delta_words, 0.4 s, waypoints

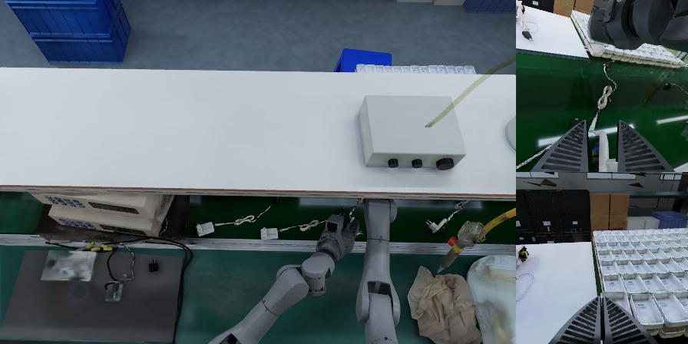R 404 1198 754, 13 45 89, 99 0 -14, 1. L 312 1211 443, 49 53 69, 87 -33 -36, 38. Camera 1278, 0 89 46, 100 0 0

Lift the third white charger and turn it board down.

R right 0 tipnear 1 close 1 L right 6 down 24 away 2 tipnear 1 tipright 1 open 1
